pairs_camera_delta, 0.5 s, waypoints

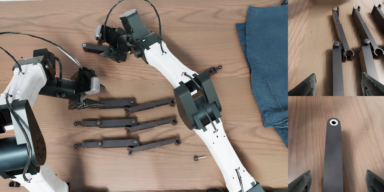R -140 -175 995, -76 -1 65, 19 -96 21, 59. L -133 -2 850, 82 17 55, 3 94 -34, 52. Camera 907, -2 -34 -94

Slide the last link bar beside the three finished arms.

R: position x=-3 y=+4 z=+2 rotation rx=+0.0 ry=-0.1 rz=-0.2 grip=-18 | L: position x=+0 y=+0 z=+0 grip=+1
